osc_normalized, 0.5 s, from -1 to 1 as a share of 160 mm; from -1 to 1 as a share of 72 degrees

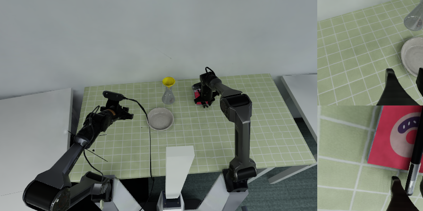R 418 -260 22, -5 -15 -99, 23 -96 14, 27. L 293 184 219, 68 -25 -69, -36 -93 -1, 29. Camera -187 35 930, 57 -1 -82, -6 -100 -3

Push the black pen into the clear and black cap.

[-0.088, 0.024, 0.330, 0.092, -0.212, -0.023, 0.44, 0.000, 0.000, 0.000, 0.000, 0.000, 0.000, 0.41]
